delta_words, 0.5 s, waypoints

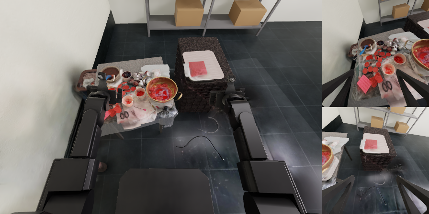R 302 519 384, 8 54 83, 99 -15 0, 99. L -255 507 392, -10 53 84, 98 18 1, 99. Base. Camera 730, 0 87 50, 100 0 0

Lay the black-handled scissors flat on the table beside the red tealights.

R right 0 tipaway 0 B524493494
